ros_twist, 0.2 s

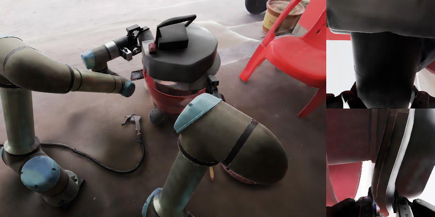R 586 -158 330, 88 47 4, -5 1 100, 30. L 706 177 375, 85 -53 -1, -1 1 -100, 74. Camera -73 -208 975, 55 21 -81, 36 -93 0

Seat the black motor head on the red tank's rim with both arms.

right_twist: {linear: {x: 0.001, y: -0.003, z: -0.010}, angular: {x: 0.00, y: 0.00, z: 0.00}}
right_gripper: {position: 0.000}
left_twist: {linear: {x: -0.001, y: 0.001, z: -0.010}, angular: {x: 0.00, y: 0.00, z: 0.00}}
left_gripper: {position: 0.033}
